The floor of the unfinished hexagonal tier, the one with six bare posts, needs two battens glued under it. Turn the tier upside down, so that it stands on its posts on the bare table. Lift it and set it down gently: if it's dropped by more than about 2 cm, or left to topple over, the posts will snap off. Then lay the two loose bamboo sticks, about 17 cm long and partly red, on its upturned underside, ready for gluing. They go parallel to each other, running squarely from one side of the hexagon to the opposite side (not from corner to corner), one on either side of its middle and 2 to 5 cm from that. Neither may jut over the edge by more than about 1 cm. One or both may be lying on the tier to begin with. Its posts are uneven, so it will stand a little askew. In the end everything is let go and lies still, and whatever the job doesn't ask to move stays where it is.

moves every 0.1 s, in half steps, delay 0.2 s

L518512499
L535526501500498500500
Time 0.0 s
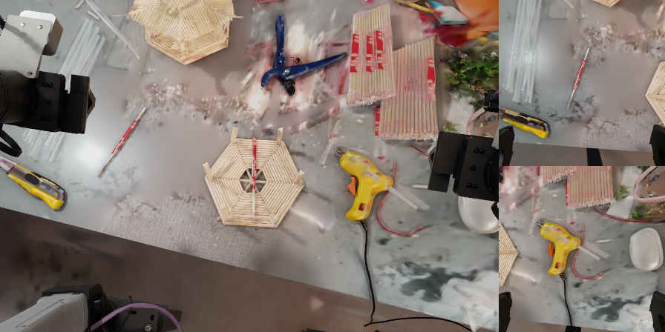C571 R571630298505590543599502486090 L438629321507588546598501481090

L555540500502496500487
L561540501506492499487
L559536505510488501493
L558534510512484500490
L559536514512482500491
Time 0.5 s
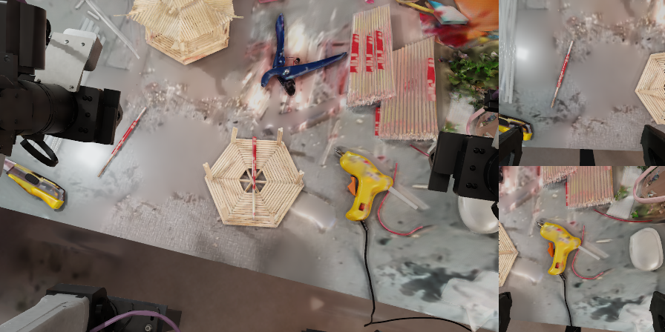C571 R571630298505590543599502486090 L448637319509590543598501478078

L557534514512482498495
L557534516514482498490
L557536516514482498490
L559538516512482498495
L561542517510482499491
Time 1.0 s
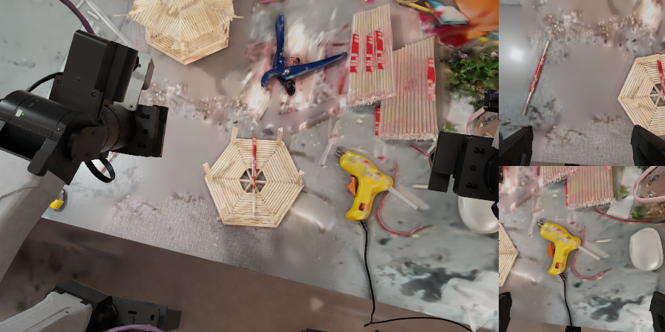C571 R571630298505590543599502486090 L462648319507589545598502481062

L561544519510482499491
L561544517510482499495
L561544515510482499491
L561544517510482499491
L561546515510484499495
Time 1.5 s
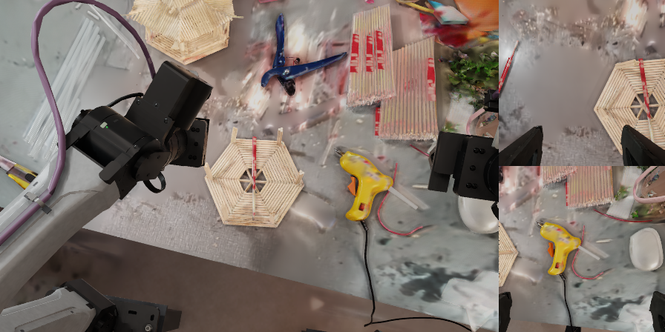C571 R571630298505590543599502486090 L477658319505588547599502485049

L561546515510484499490
L561546513508484499490
L559542514508486499495
L540528512508486501500
L535516515510488499491
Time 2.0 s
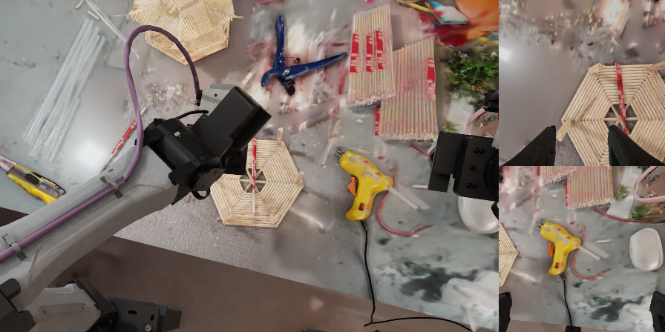C571 R571630298505590543599502486090 L490669319503588548599502489034

L531508516512488498491
L531508516510490499495
L529506516508492499500
L525500517508494499500
L522496515510494499500
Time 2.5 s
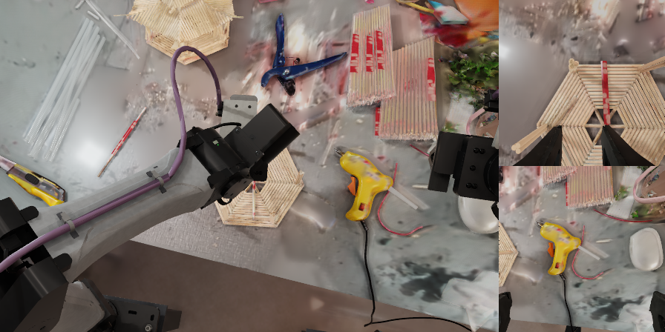C571 R571630298505590543599502486090 L496676319501587549600503493025

L520494513508494501500
L520496513508494501500
L518498514506494501500
L514498512506496501500
L510494511506496501500
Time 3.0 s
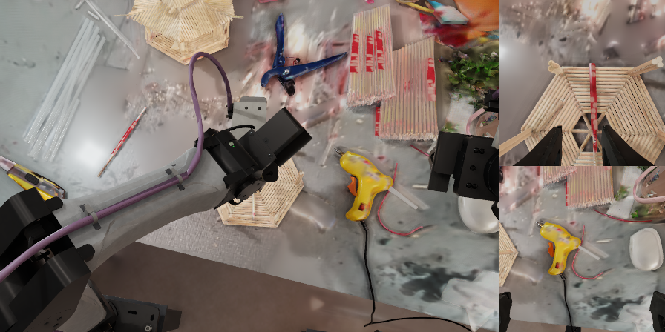C571 R571630298505590543599502486090 L501678320501587550600502495025

L508490511506496501500
L505490509507496503500
L503490510507498503500
L501490510507498503500
L501490510507498503500
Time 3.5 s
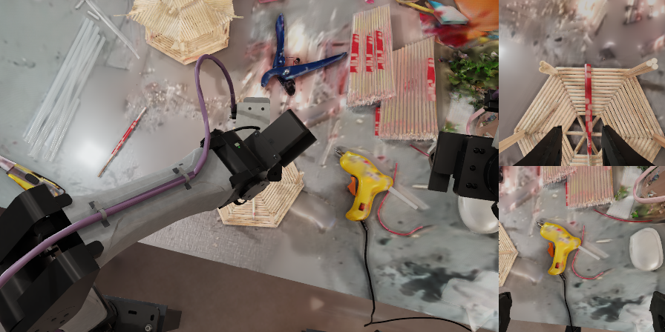C571 R571630298505590543599502486090 L502679320501587550600501495025

L501492508
L501494506
hold
hold
hold
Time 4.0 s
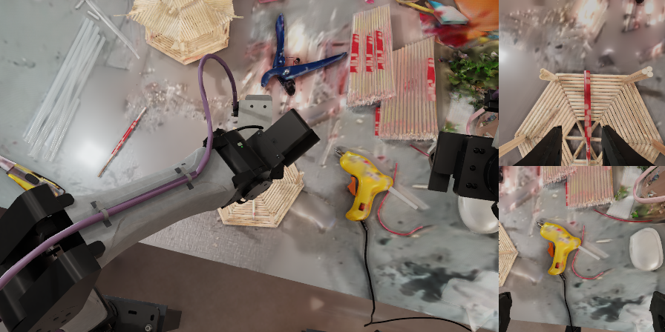C571 R571630298505590543599502486090 L503678321500585553600503496025

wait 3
L500518500
L502536502
L507564503
L507582503
L502578502
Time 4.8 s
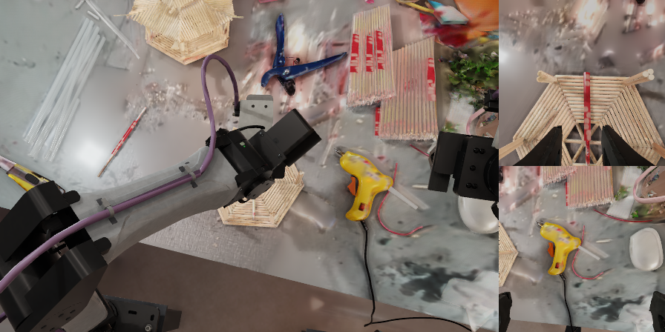C571 R571630298505590543599502486090 L503680322499585553600503496025

L505566503
L507552505503502493500
L507546505503502493500
L502544502
L502538502
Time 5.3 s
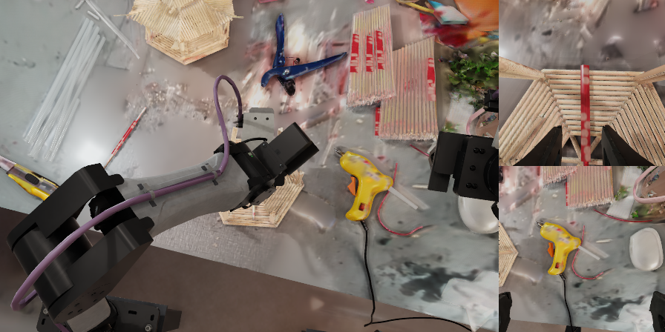C571 R571630298505590543599502486090 L504692322498585552600504496025

L500530500
L498528498
L495528497
L493530495
L491532493
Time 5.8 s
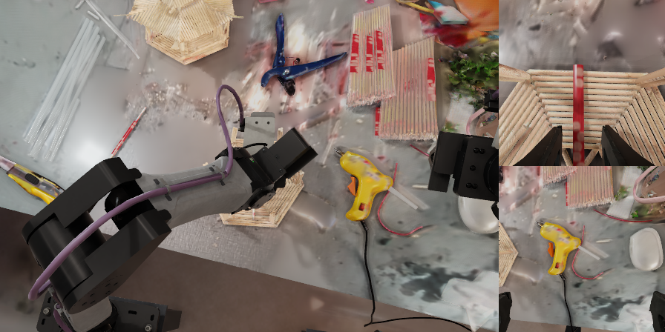C571 R571630298505590543599502486090 L505698323500584554600502496025

L491528493
L491522493
L493516495
L493514493
L491514493
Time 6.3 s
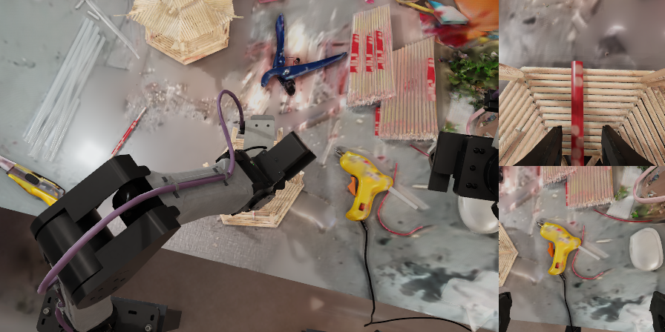C571 R571630298505590543599502486090 L505700324500584554600502496025

L493512493
L495510495
L497510492
L497510492
L497508492494502503500
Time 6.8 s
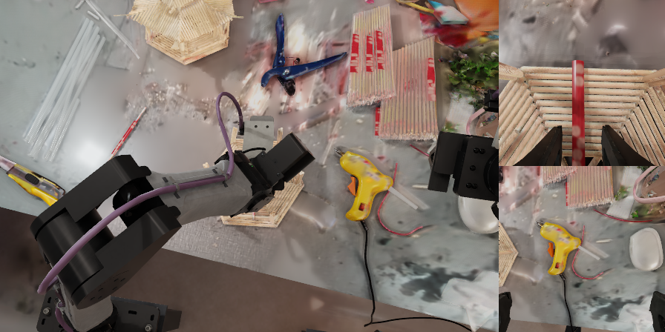C571 R571630298505590543599502486090 L505701323501584554600502496025

L495508493494502503500
L497510490494502503500
L497508490
L497508490
L495508493
L495506495
L497506494
L497506494
L497506494
L497506494
L497506494
L497506494
L497506496
L497506496
L497506496
L497506494
L497502494
L497500494
L497500496498500500475
L497500496498500500475
L495500497498500502491
hold
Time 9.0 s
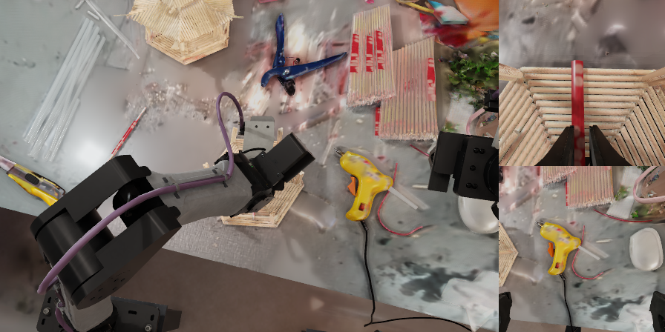C571 R571630298505590543599502486090 L505701323501584554600502495009

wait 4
L499478496
L499458496
L500414498
L501374504
L499338518509500495498
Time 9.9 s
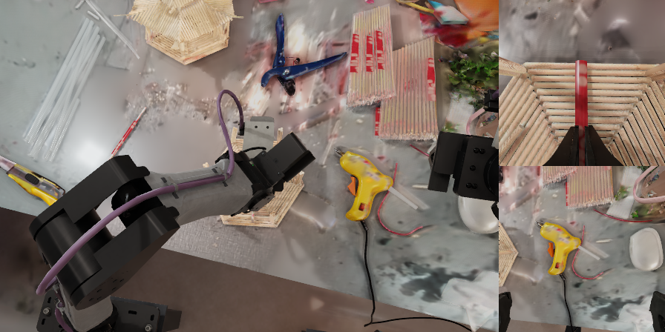C571 R571630298505590543599502486090 L504701322499586551600504494003

L511354535520498487498
L502348542524500486498
L471382551523504491498
L448394560523510491498
L441404567527514488498
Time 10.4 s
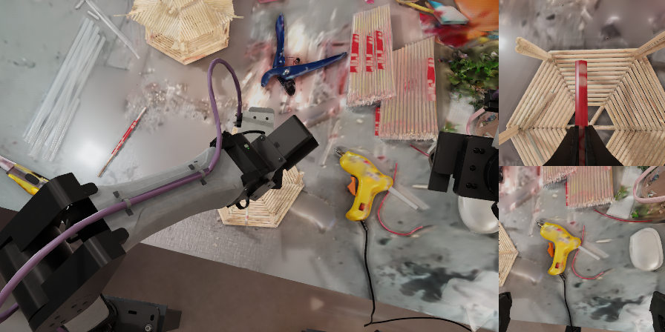C571 R571630298505590543599502486090 L502685318498590543599506490003

L437424564527520488498
L437438564527524490498
L439442569529524488498
L442438575532526487498
L445436579536528487498
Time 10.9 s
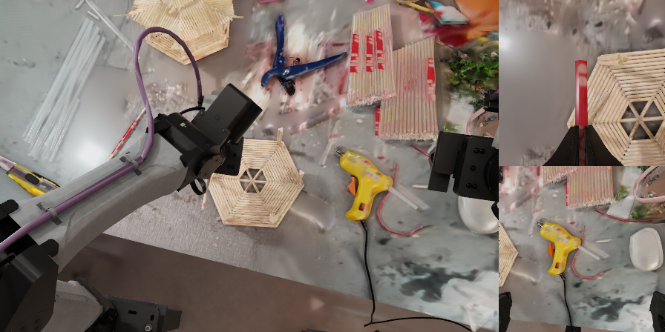C571 R571630298505590543599502486090 L485680321503592538598504482003

L445436579537528489498
L441436581537530489498
L439436582537530491498
L437436580539530492498
L441458577540528496498
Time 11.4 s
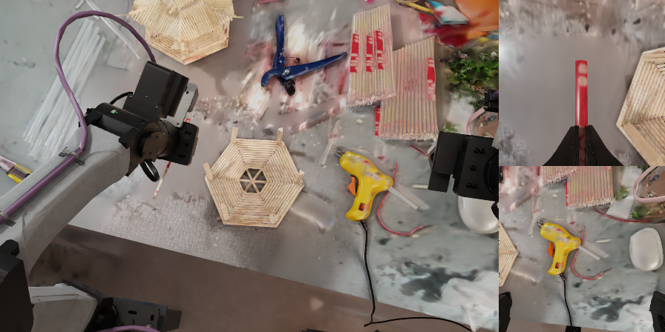C571 R571630298505590543599502486090 L469680326513593535595498469003

L446480575540526498498
L454492571538524500498
L472512569536518501498
L486526569537512503498
L494534568539506502498
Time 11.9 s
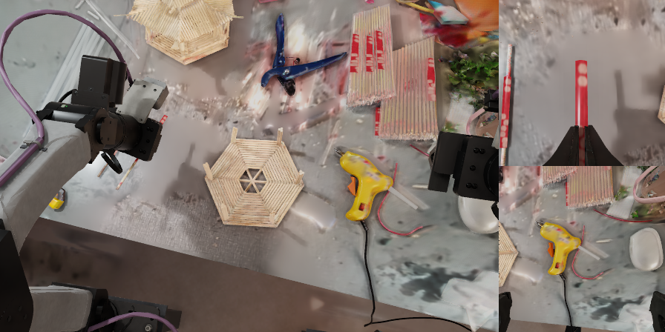C571 R571630298505590543599502486090 L457685329524592533590492457003

L492528572539500504498
L490512580543498504498
L490498586543496504498
L488488585543496504498
L488484583541494504498
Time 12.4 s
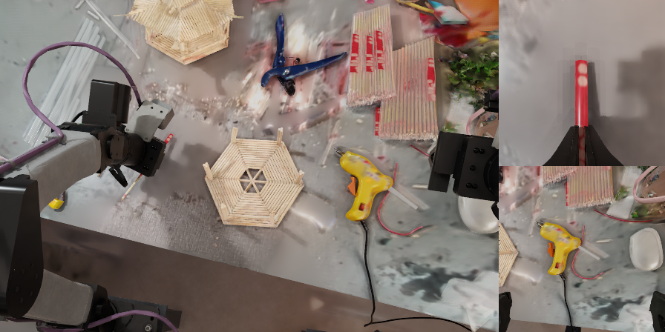C571 R571630298505590543599502486090 L457701326527592529587490452003

L486486573537494507497
L483488563531494508497
L482488553527492508497
L479490548524492511497
L478496542522492511497
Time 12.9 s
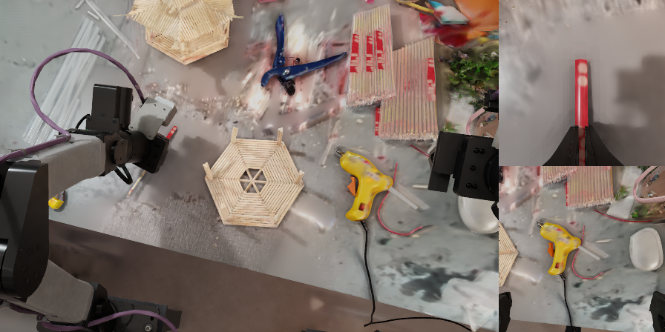C571 R571630298505590543599502486090 L459703331530588537586492450004

L476500540520492511497
L475504536518492512497
L474504532516490512497
L474502528514490514497
L473504522510490515497
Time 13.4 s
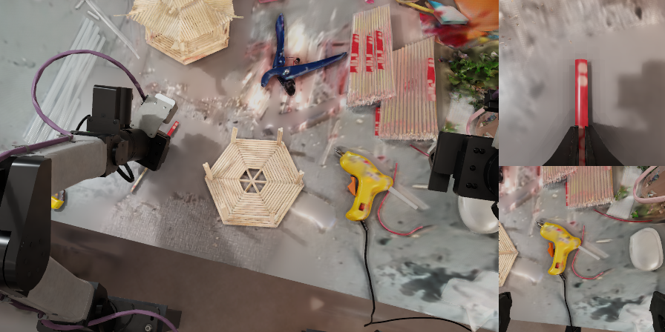C571 R571630298505590543599502486090 L459703334531586541586493449004

L473504522510490515497
L473504522510490515497
L473504522510490515497
L473504520510490515497
L473504520510490515497
L473504520510490515497
L473504520508490515497
L473504520508490515497
L473504520508490515497
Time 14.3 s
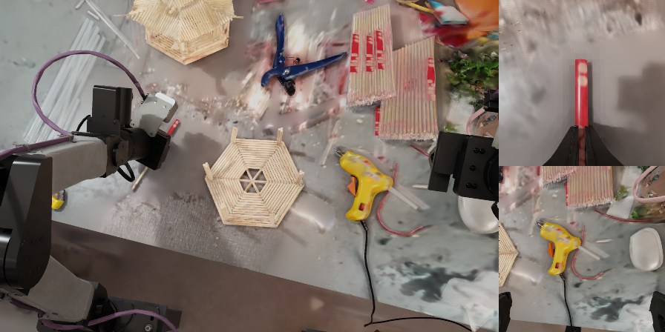C571 R571630298505590543599502486090 L460703334532585542586493449003

L473502520510490515497
L485502510505496507497
L500500500500500500497
L498502500500500502520
L496500503500498502520
L491500505503496504515
L481502511504494512500
L479504511504494512500
L479504511504494512500
L479480511504494512500
L479456511504492512500
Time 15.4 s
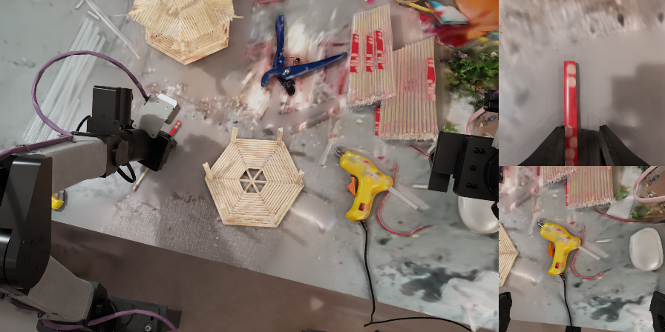C571 R571630298505590543599502486090 L462703333537584540584488447022

L480412513504492512500
L481366521510492511500
L497344519522494509500
L513342504527496508500
L523390474525496508506
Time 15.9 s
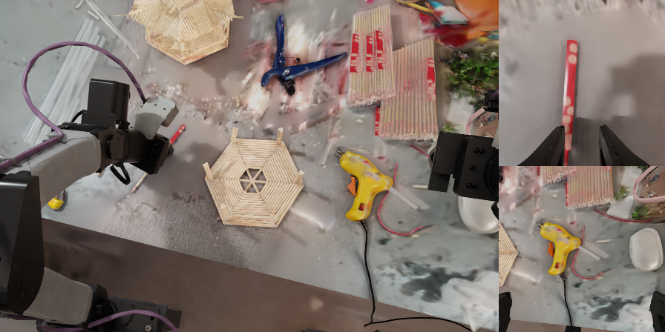C571 R571630298505590543599502486090 L461695328536588531584484448022

L529428463522496509506
L527454462524492509500
L512466486523488507500
L516462496529488504500
L522456499533488503500
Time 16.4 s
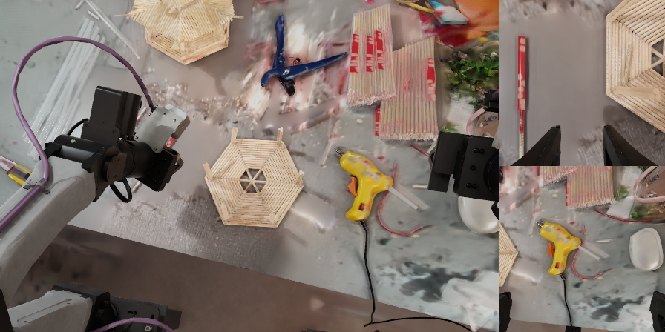C571 R571630298505590543599502486090 L469683314537588529581485443027

L532456485535490501500
L525452504534488499500
L523454507534486499507
L529456502532486497507
L537458489534488497500
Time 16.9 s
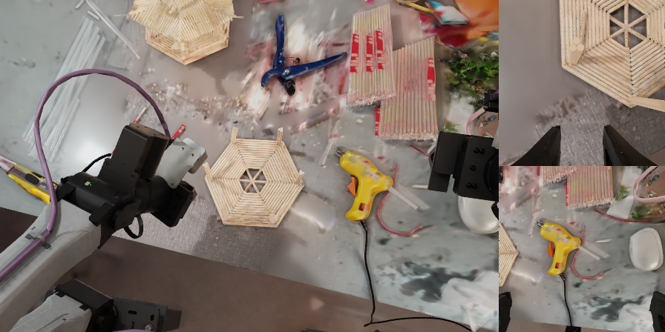C571 R571630298505590543599502486090 L475683302536589529579487440029

L529456504534486495500
L524456515533482493500
L523454521531480491500
L525454521533482489500
L526452525532484487500
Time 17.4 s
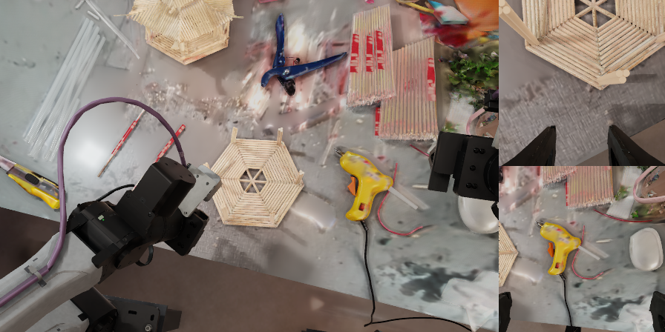C571 R571630298505590543599502486090 L480684291535589529577490437034

L523454531531482487500
L521452535531482487500
L524452537530484485500
L524450537530486485500
L526450537532486483500
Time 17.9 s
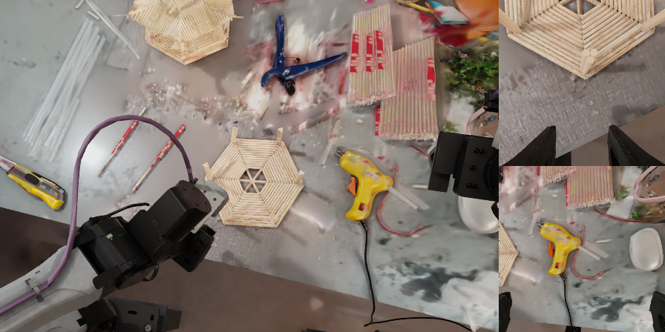C571 R571630298505590543599502486090 L482684286533590530577493437034

L527450534532486483500
L524450539530486484500
L523450545530486482500
L519450550530486482500
L521450549530486482500
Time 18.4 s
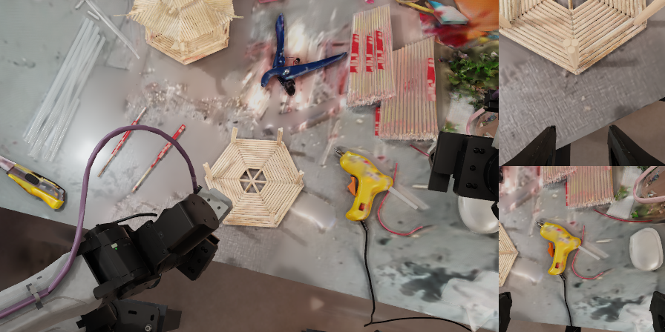C571 R571630298505590543599502486090 L483684283532590531577494437034

L521450549530486482500
L521450549530488482500
L523454545528490482500
L522462539522492487500
L518472530517494489500
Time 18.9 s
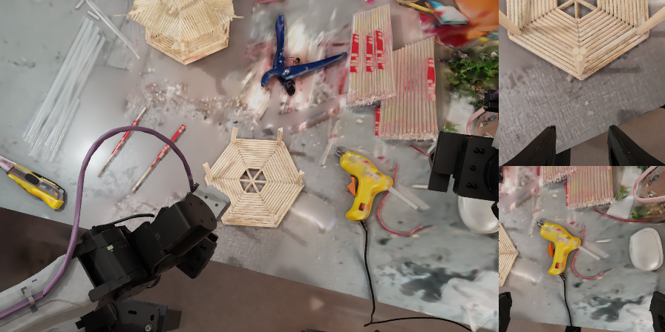C571 R571630298505590543599502486090 L483682285533587536579495439034

L515480520511496492500
L512486512507498495500
L509490505
L506494501
L504496499
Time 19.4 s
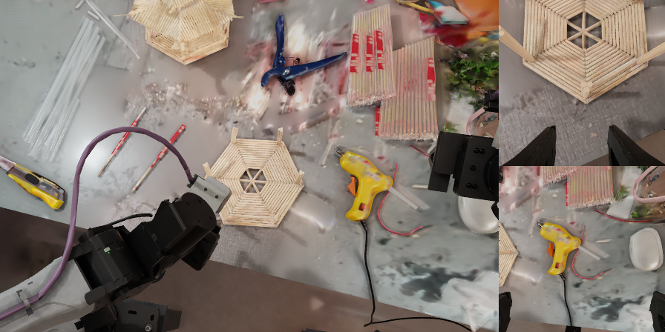C571 R571630298505590543599502486090 L485679289535582544581497442034

L502496500
hold
hold
hold
L498504498
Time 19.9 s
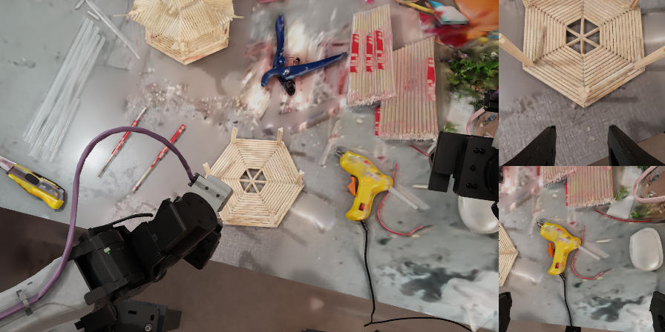C571 R571630298505590543599502486090 L486678289536582545581496442034

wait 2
L507516505
L512530514
L522544523
L524548525
L520546523
L517538520501504496500
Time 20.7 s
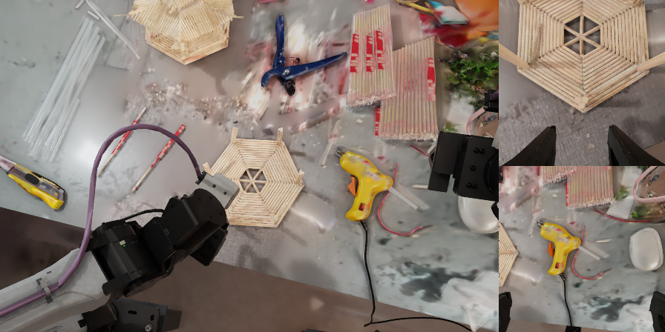C571 R571630298505590543599502486090 L488682291534583544581497442034

L516530516501504494500
L512522510501504496500
L505522507
L503524506
L501528504
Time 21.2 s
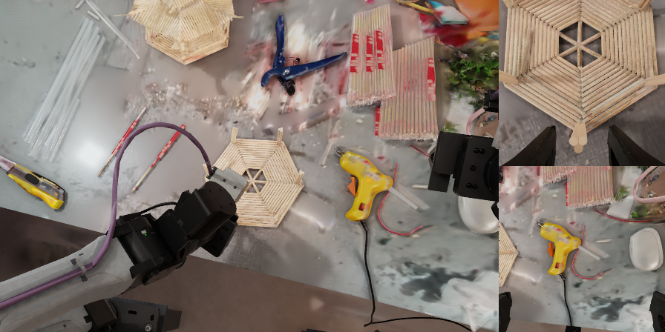C571 R571630298505590543599502486090 L492687295535582544581496442034

L498530502
L498530502
L496524503
L496520499
L493514497
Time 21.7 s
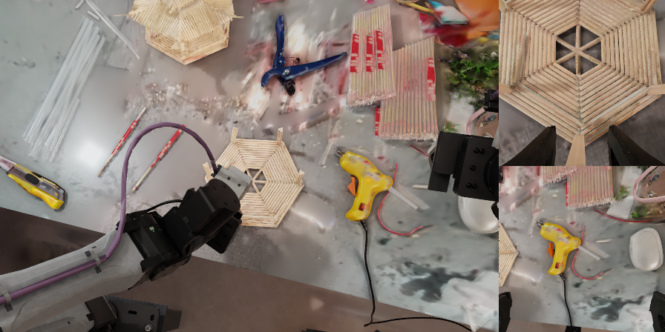C571 R571630298505590543599502486090 L493690297536582544581496441034

L491514495
L491516493
L489516494
L491514493
L493510497
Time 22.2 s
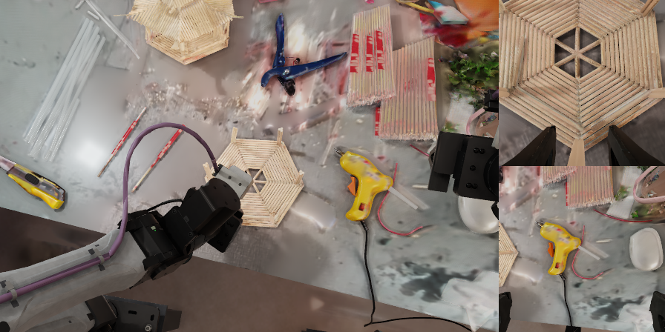C571 R571630298505590543599502486090 L494690297537582545581496441034

L500504498
hold
hold
hold
R491496505501504508500 L500500500500500500466
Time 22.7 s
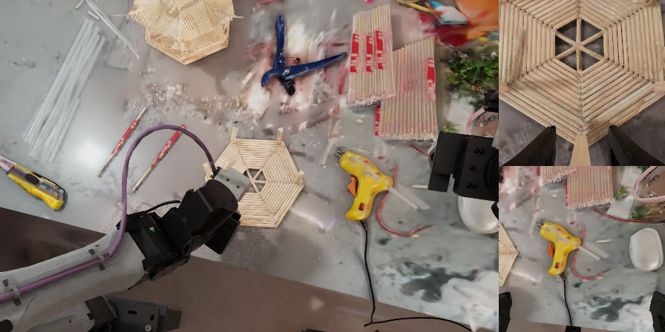C571 R571630298505590543599502486090 L493692296536582544580496441034

R481494509504506514500 L500500500500500500466
R462486518506512529494 L500500500500500500487
R447478524508516539494 L498500500500500500492
R433472528509518549492 L498480500500500500492
R427474527508520553495 L498460500500498498492
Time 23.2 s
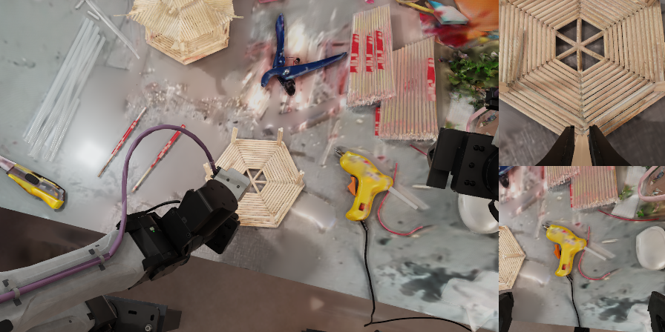C571 R569629299501590544598508482086 L493692296536582544580496440009

R430476520504520554493 L502430502501496490492
R434476518502518552495 L507404509501492480492
R444476516500514544500 L514398514504492473492
R440474515499514547495 L519398517503488463492
R433472514499514551500 L518406515502486455492
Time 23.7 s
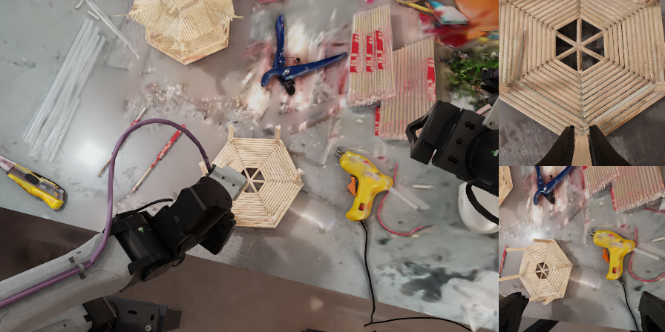C571 R558625304482585549590535472075 L492685296539581543581493441009

R427468513496514557494 L521406517502484447492
R425464513497514559500 L525402521504484443492
R425460513495512559493 L527400520505484439492
R423458513495512559495 L529402520505484437492
R425454511493510560493 L529402520507484436492
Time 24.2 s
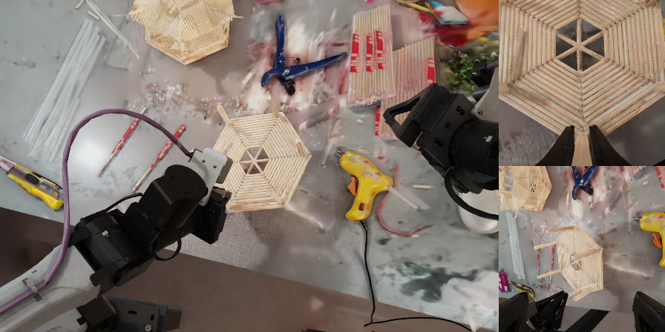C571 R547620306463578550573558464066 L492671299552570549582474449009

R425452511491510560495 L529398520509484434492
R428452506488508558493 L528394522511482434492
R428450504488506558495 L526388525510482432492
R429450500486504559493 L524382527512482432492
R429450498484504559495 L524378525512482430492
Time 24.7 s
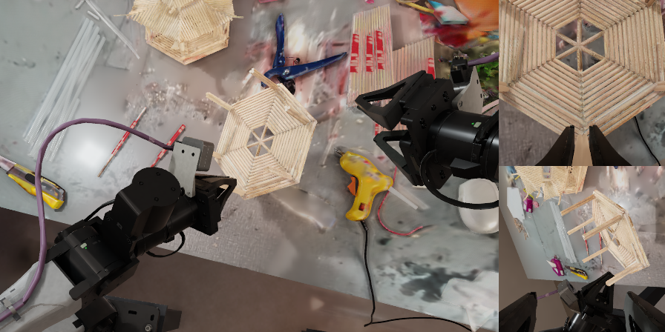C571 R535615307444567549550574455056 L495661301564554554576451458009

R428450492480502557493 L522374525514482429492
R429450486478500558500 L518372524514482429492
R431448484478498556493 L515368522516480429492
R435450481476498556500 L513368520516480429492
R454460487484498541500 L511380517515482437492
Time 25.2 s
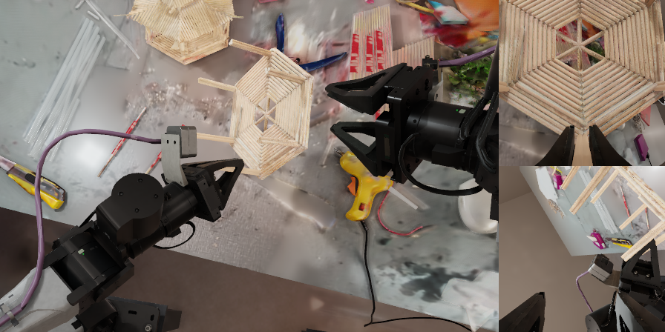C571 R522607306425549545520581444044 L497648305571529564559427467009

R473470492492498525500 L504396516515486447492
R486480498498498514500 L500412512514488458492
R490488497499496508500 L499422508513490464492
R491492495501496506500 L501428506511492466492
R491494495501496506500 L501430504511492468492
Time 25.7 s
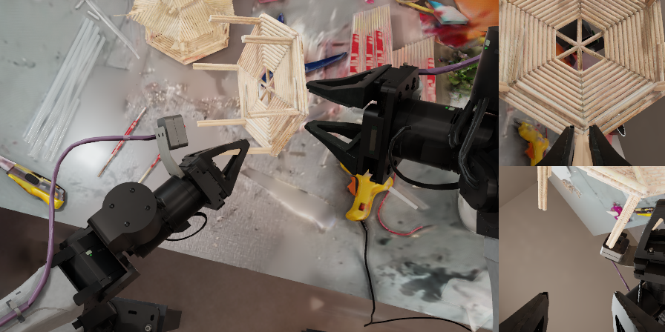C571 R516602305418539542504577437041 L499637308570510571542415469009

R493494497 L501432504512492470492
R495496497 L498438500512494474492
R498496498 L496444501511496478492
L496450499512498482492
L498454498510498484492
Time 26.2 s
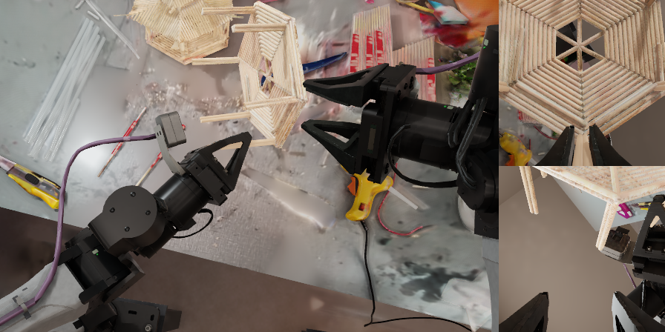C571 R515602305416536541503577437041 L500633309568503573536412470009

L497454496510498486492
L497456496510498486492
L497458496510498486492
L498462498508500489492
L498472498507500491492
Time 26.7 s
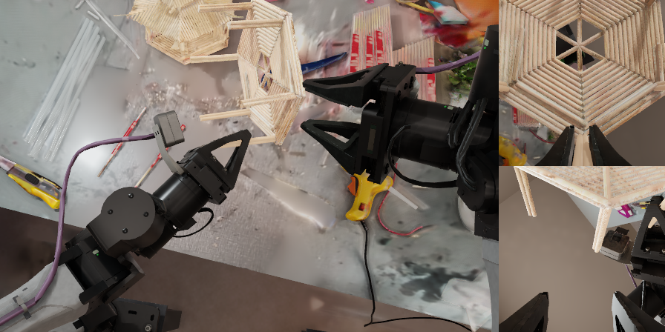C571 R515601305416536540503578437041 L499632309568501574534411470009

L500482498
L500490500
hold
hold
hold
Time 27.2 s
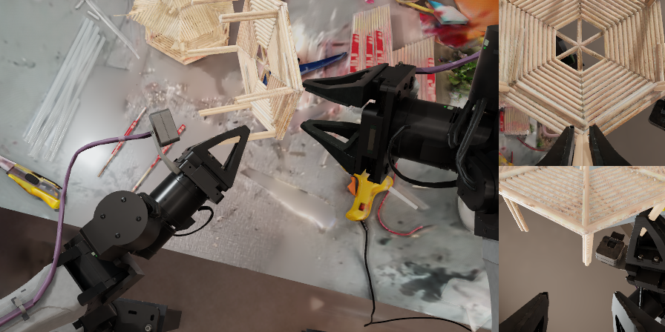C571 R515601305416536540503578437041 L499627308567494574529411466009

R489510508
R476520516
R463526524
R464522533
R471514537504506497500
R479508535506508499500
